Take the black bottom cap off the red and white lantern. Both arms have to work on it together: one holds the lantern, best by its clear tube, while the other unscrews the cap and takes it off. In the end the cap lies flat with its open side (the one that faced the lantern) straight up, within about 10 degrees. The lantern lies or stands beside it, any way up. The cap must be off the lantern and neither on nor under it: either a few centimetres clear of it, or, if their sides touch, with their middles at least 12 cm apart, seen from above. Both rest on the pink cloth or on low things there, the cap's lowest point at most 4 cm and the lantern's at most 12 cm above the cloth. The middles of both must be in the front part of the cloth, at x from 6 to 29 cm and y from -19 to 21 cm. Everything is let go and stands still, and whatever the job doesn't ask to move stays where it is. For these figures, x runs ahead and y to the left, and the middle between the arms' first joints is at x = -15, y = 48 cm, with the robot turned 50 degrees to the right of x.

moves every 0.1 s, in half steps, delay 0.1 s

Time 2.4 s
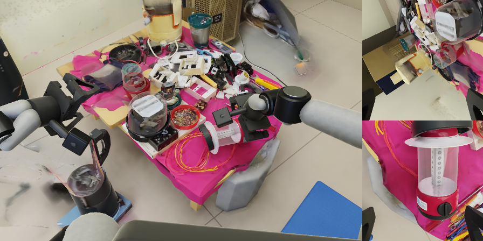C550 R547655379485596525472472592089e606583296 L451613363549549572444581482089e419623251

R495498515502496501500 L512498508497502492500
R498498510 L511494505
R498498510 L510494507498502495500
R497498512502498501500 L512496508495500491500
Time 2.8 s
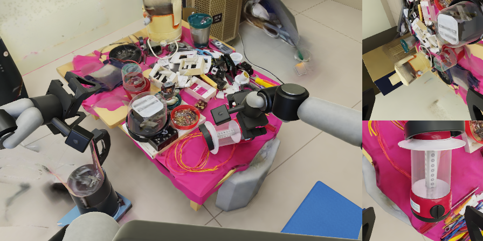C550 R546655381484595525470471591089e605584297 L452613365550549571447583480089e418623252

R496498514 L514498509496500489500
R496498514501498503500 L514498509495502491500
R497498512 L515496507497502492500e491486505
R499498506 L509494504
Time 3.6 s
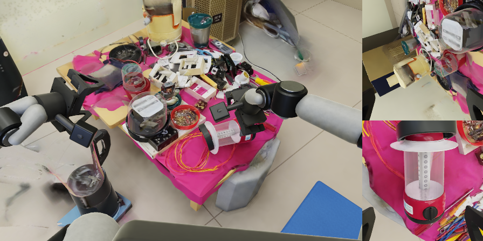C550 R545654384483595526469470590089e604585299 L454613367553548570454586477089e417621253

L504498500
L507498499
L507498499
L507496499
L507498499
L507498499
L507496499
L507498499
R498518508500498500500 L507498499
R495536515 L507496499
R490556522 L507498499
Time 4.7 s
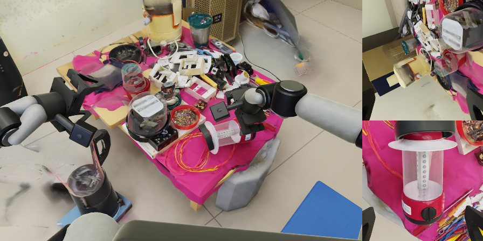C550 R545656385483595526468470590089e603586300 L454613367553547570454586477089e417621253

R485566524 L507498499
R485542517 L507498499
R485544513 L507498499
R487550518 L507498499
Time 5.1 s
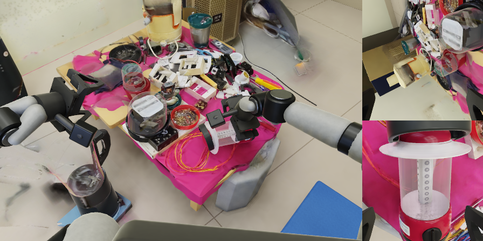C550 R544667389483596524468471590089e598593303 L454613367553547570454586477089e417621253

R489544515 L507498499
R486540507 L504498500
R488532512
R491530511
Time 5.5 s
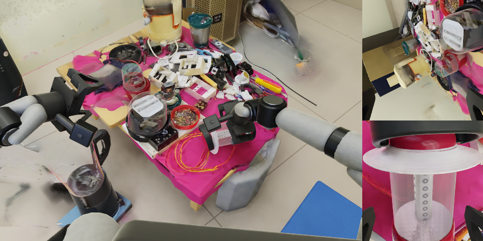C550 R542675391483595525468471590089e594598305 L454613367554547570454586477089e417621253

R493522506
R493516506
R494514508
R494514508
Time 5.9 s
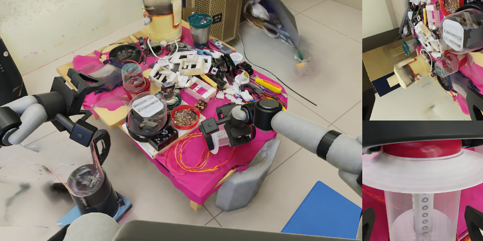C550 R541679392483595525468471590089e592601306 L454613367554547570454586477089e417621253

R496514505
R496508505
R496508505
R496510505
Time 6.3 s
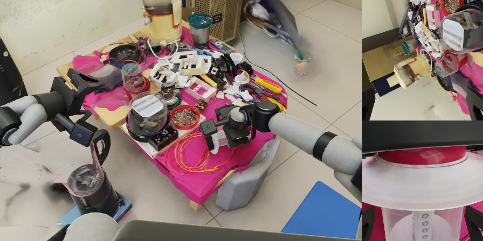C550 R541682393483595524468471590089e591602307 L454613367554547570454586477089e417621253

R496510505
R496508505
R497504505
R498502504
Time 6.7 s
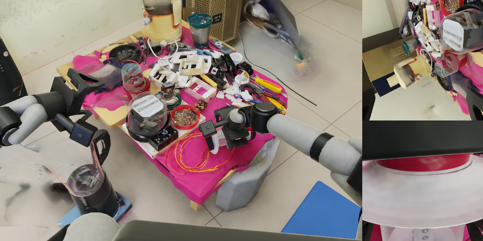C550 R540683393483595524468471590089e590603307 L454613367554547570454586477089e417621253

R498500504504498500460
R498500504504498500460
R500502500502500501460
R499502502502500501460
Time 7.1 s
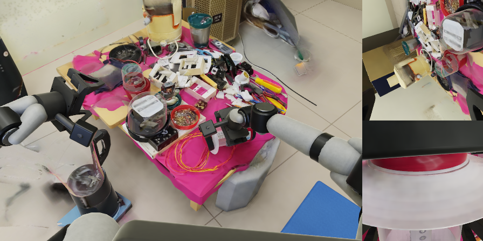C550 R540683394483595525468470590075e589603307 L454613367554547570454586477089e417621253

R500502500502500501460
hold
hold
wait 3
R500484496502504505490 L504500506497500497500
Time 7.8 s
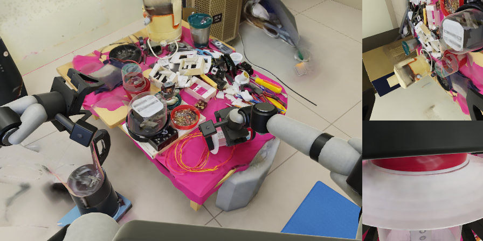C550 R540683394483595526468470590075e590603307 L454613367554547570454586477089e417621254

R502468490504508511490 L508502510495500491500
R507444485507512519490 L517504516490498482500
R515428487508516521490 L518504524489496477500
R519432493508516517490 L517502521491498481500
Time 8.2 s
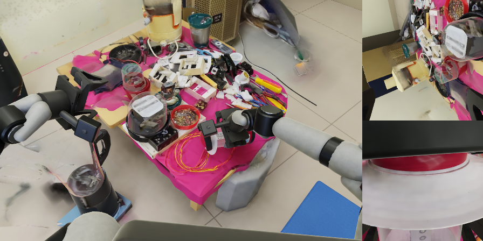C550 R539678390474592528476466591075e595602303 L457614369557546568462588473089e416620255

R511442494510518520490 L519502522490498480500
R502446490512520527490 L522504528486496474500
R500448491511522529490 L527508528484496473500
R503458488509522528490 L528508526484496473500
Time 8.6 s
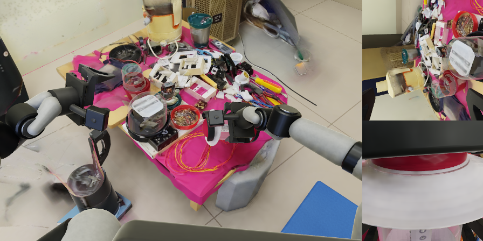C550 R539667388463585538495457590075e603600296 L462615374564541565479591464089e414618259

R499460488511522529490 L531510523482494472500e488478521
R494462489511522529490 L532512521481494474500e488476521
R493464490511522529490 L537520515480496476500
R493466490511522529490 L541524510479498475500
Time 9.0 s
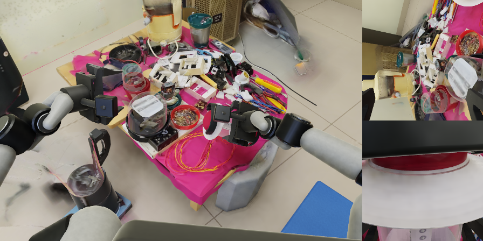C550 R538660385453572550520453586075e608603289 L468618379569536563500587451089e413615263

R493468490511520529490 L544520505480498477500
R491468491510520531490 L545520503480496477500
R491466491510520531490 L549526498477496478500
R485464489512520532490 L550530497474496479500e494480522
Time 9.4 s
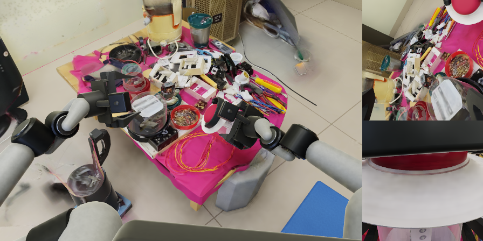C550 R537655383448558563543455578075e611608283 L476624380573533560516576438089e412613267

R485466489512520532490 L552528493476496480500e494478523
R484468491512520532490 L553532489475498482500
R486468491513520530490 L556538484473498483500
R484464491512520532490 L554534483474498484500
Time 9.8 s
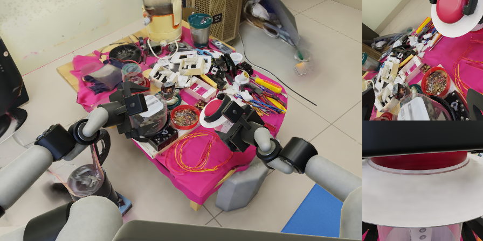C550 R536651381449542575564461566075e611614278 L487633378576534555529559424089e411611271

R483464490512520532490 L556530484475498482500
R483462490514520533490 L555532486473496481500
R483468494510510522490e481544478 L535512492485498489500
R484468497510510522490e476550476 L536510493488498488500
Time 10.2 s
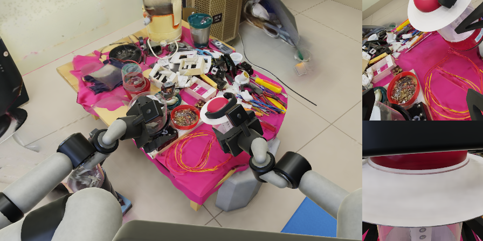C550 R534647379454528584580472553075e609622273 L497643374578537550536539415089e414615273

R485464495512516527490 L547526489481496485500
R481468493510510522490 L538522489484498488500e512514512
R485470493509510519490e463550474 L532518493485498489500e511510514
R490464498512514521490e453560468 L529516500484496491500
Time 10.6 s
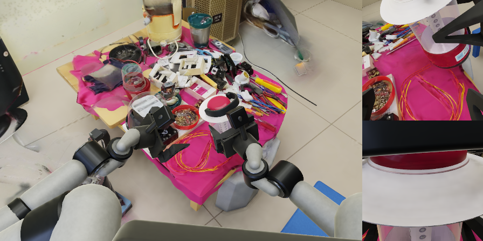C550 R533644378459518589588481544075e604630268 L505648371581536546540525412089e417620274

R483466494509512524490 L532524493484498488500
R485476493506508520490 L528520493485498489500
R489470495508508517490e454542475 L523516497488498492500
R490466498510506516490e445546470 L524514496490498493500
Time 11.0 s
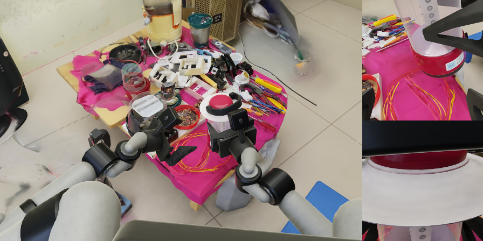C550 R532642377466511593593490535075e597639263 L510652369582536544542513410089e420623276

R490472498508504512490 L519512498492498494500e507502510
R490482498505502509490 L513510500494498495500e503496512
R493474501507502508490e457528483 L510504502495500496500
R493472501507502508490e449532477 L505500503
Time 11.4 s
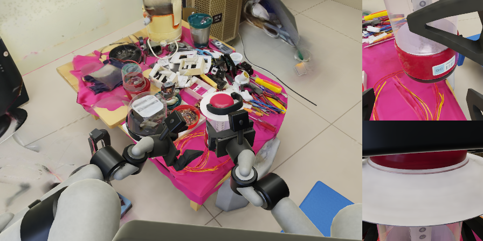C550 R531640376469506595595495531075e590645259 L514655368583536542544505410089e421624277

R492480498505500509490 L506500501497500497500
R494484499504500506490 L510502498
R495476502506502505490e460520486 L512504497495500496500
R495474502506502505490e449524481 L512506499e502496510
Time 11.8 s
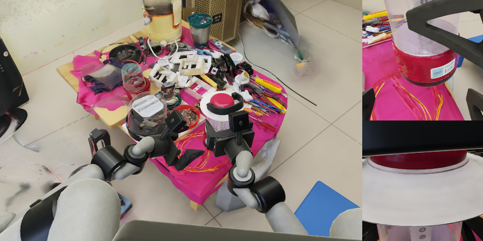C550 R531640376472504596596498529075e583649255 L515656368584535542544503410089e422624278

R494478499506500507490 L508504502497498497500e499492511
R497482501 L503498503
R498478504 L498496504
R498478504e491504500 L498498504
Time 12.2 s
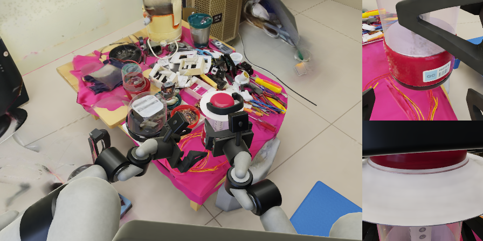C550 R530640376473503596596500527075e577651253 L517657367584535541544500410089e422624279

R497480503
R497480501 L498498504
R497480501 L498498504
R497478503
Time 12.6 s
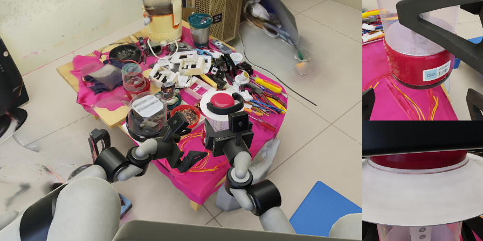C550 R530640376473503596596500527075e576652252 L517657367584535541544500410089e422624279

R497478503
R497478503
R497478503
R497478503
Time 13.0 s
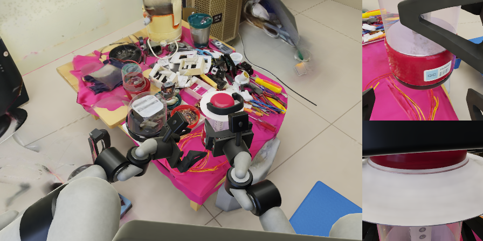C550 R530640376473503596596500527075e576652252 L517657367584535542544500410089e422624279

R499480502
R499486502
R501490503
R501492503
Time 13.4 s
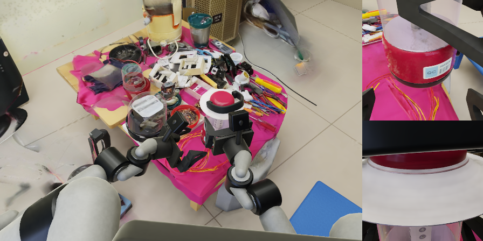C550 R530638376472502596596500528075e576652252 L516657367584535542544500410089e422624279

R499492502
R499494502
R499494502
R499494502
R499494502
R499494502
R500496500
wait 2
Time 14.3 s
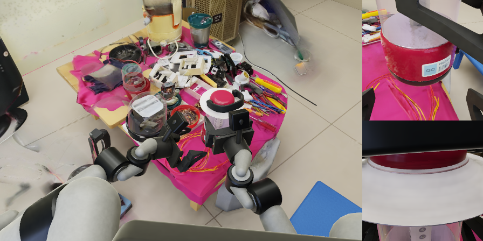C550 R530637376472501596596500528075e576652253 L516657368584535542545500410089e422624279

hold
L516510509
L527516517
L529512513
L526508510
L524510511
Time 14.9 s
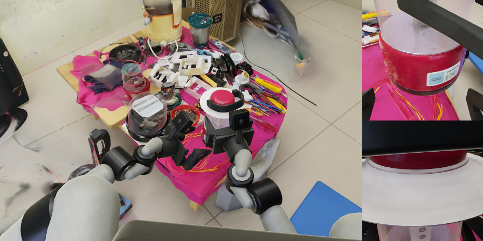C550 R530637376472501596596500528075e576652253 L520659371584534543546500411089e426627281

L523510506
L517506506
L512504503
L511506501
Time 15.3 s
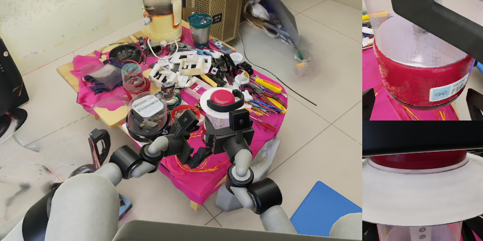C550 R530637376472501596596500528075e576652253 L523660373584534543546500411089e429630283

L513506501
L514508502
L511506501
L509504500
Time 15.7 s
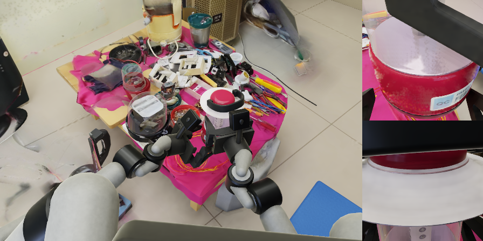C550 R530637376472501596596500528075e576652253 L525661373584534543546500411089e431631284

L508506502
L506506501
L503504499
hold
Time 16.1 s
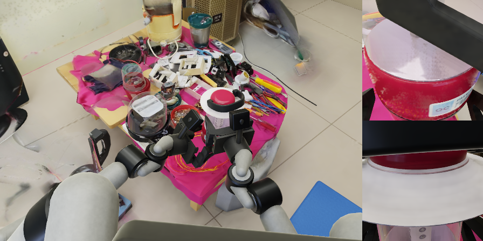C550 R530637376472501596596500528075e576652253 L526661374584533543545500411089e431631284

hold
L504504500499502502460
L507504499499502502460
L501504503501500503460
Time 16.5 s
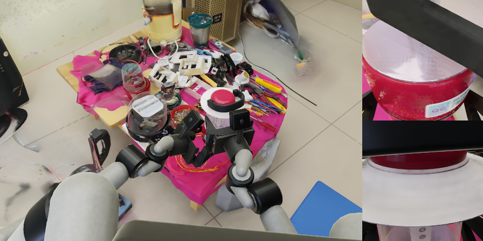C550 R530637376472501596596500528075e576652253 L527661373584534542544500410083e432631284

L499504502499500502460
L499504502499500502460
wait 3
L499504502
hold
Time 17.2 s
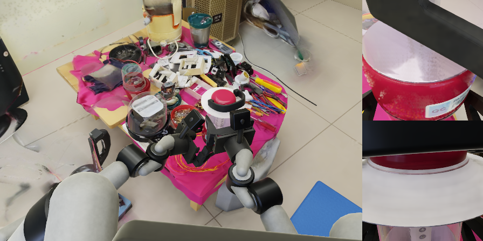C550 R531637376473501596596500527075e577652253 L527661373584534541544500410083e432631285

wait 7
R498500499500496500490 L498502499500502500490
R498500499500490500490 L498502499500506500490
R497498501500482500490 L497502501500510500490
R497494501500476500490e516496499 L500500500500514500490
R497488501502468501490e529490504 L500496500503520499490
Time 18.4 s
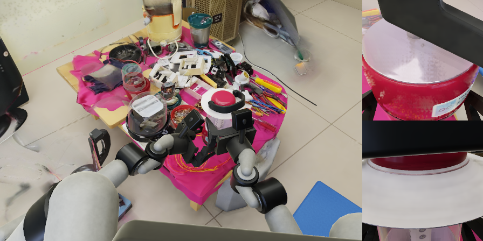C550 R530638376465502594594500535075e579651253 L527663374586535537540499408083e432631286

R496486498504462502490 L502496501503524499490
R496486498504460500490 L502496501501526498490
R496490500502460501490 L500494504501526498490
R496490500502460501490 L501494503501526498490
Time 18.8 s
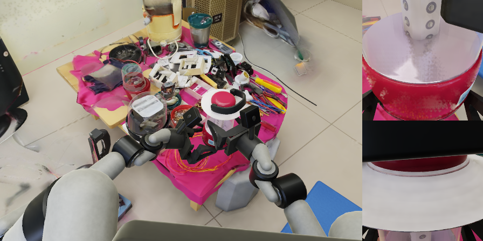C550 R530639376442503582582500558075e586648254 L527663374591535522524499403083e433629290

R497488501504460502490e550466534 L503492503503524499490
R497486501504460502490e550464540 L505494504503524499490
R498484499504458500490 L505492504501526498490
R500486500504460502490 L504492506501526498490
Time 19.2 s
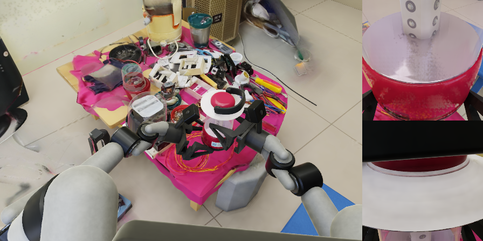C550 R530639375422503562562501578075e594642260 L527663374593535505506498400083e435627295

R499486502504460502490 L505490504503524497490
R501486503502460501490 L506490505503524497490
R503492503500462500490 L511482505504526495490
R505494504501464503490 L510480507504526495490
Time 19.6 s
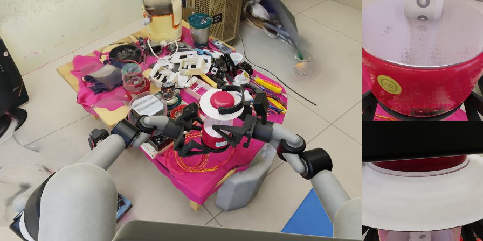C550 R529638374407502537537500593075e598638269 L526665374592536489489497401083e440626301

R502494505501462503490 L509480509504526495490
R502492505499462502490 L509482509504526495490
R502490505501462503490 L509480509505524494490
R504490506501464503490 L509482509505524494490
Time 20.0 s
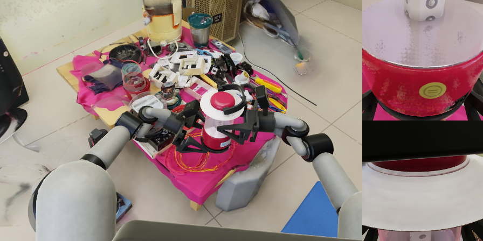C550 R529638373400502509509501600075e597633279 L527665375589535472471497404083e447625307

R499490506501462503490 L508486510504526495490
R499494506500468500490 L509488509503522497490
R500492509500476500490e489462552 L513484506504518495490
R501488507500488500490e504464530 L511486501504510495490e520472524
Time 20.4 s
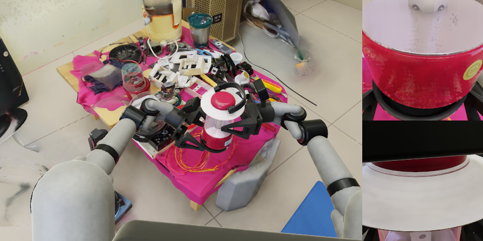C550 R529638373401501484484501599075e593629290 L526666376584535458457496410083e456622314

R504484511 L507490503504504495490e505472518
R509488509 L504490506504500495490
R507486508 L500492509
R507486508e515478505 L504494502
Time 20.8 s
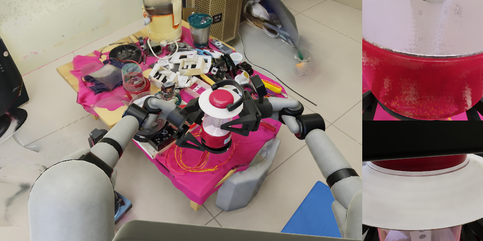C550 R528636373402501479479500598075e593625294 L527666376582536455453497412083e458618317

R505488509e513478506 L504494502e501488507
R509492513 L504492502e501488507
R513496515499508502490 L505490504
R511498514499506502490 L505488504
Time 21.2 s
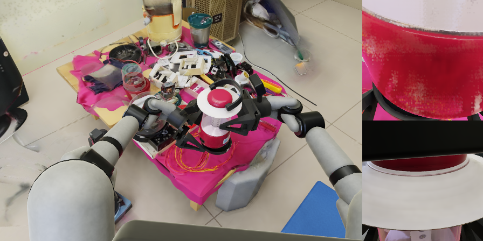C550 R527634372403500477477500597075e595623294 L527667375582535455453497412083e459617318

R511498514499506502490 L505490504
R510498511 L503490503
R510498511 L503490503
R510498511 L505490503
